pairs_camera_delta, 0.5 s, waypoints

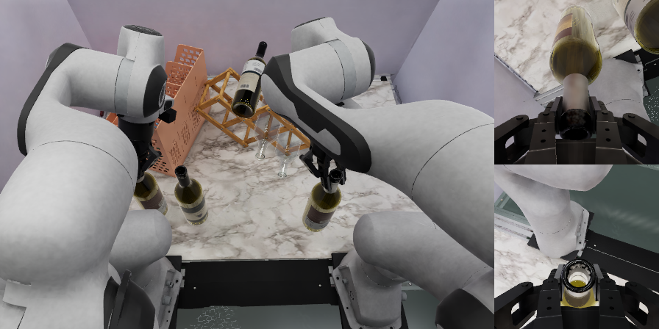R 193 33 701, 24 87 43, -92 35 -19, 27. L -275 11 755, -26 77 57, 86 46 -22, 27. Camera 935, 1 -50 -87

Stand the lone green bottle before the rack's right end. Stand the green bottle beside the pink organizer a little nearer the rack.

R: position x=+70 y=-19 z=+19 rotation rx=+1.0 ry=-1.7 rz=+0.1 grip=-27 | L: position x=+13 y=+8 z=+7 rotation rx=+0.0 ry=+1.2 rz=-1.8 grip=-27
